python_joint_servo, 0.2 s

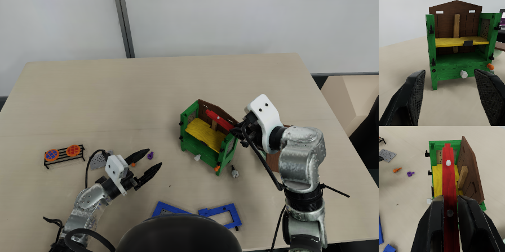R joints -61 -36 -3 -11 -14 83 78, 373 -123 217, 62 59 -52, 69 -73 1, 14. L joints -23 37 -14 7 -39 -6 -35, 352 77 125, 64 -76 9, -76 -64 0, 49. Camera 19 2 671, 63 -3 -78, -2 -100 2
right.servo_j([-1.069, -0.624, -0.050, -0.196, -0.253, 1.454, 1.359])
right.gripper.move(0.014)
left.servo_j([-0.394, 0.646, -0.244, 0.127, -0.686, -0.102, -0.616])
left.gripper.move(0.049)

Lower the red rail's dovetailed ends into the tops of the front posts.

right.servo_j([-1.109, -0.548, -0.036, -0.094, -0.242, 1.360, 1.318])
right.gripper.move(0.000)
left.gripper.move(0.050)
